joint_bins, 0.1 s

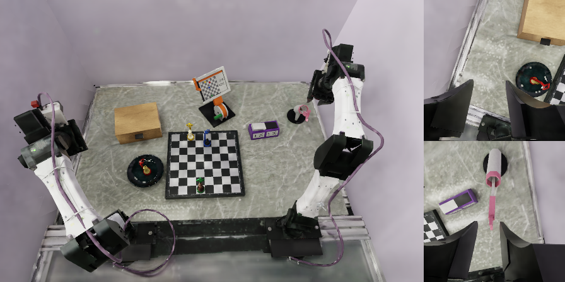R joints -14 109 118 -67 1 4, 424 -409 258, 52 -15 -84, -30 -95 -2, 36. L joints 35 61 72 -57 10 11, 232 442 266, 65 25 -72, 35 -94 0, 52. Camera -173 22 953, 52 -4 -86, -4 -100 2

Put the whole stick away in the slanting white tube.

128 128 128 128 128 128 109 128 128 128 128 128 128 154
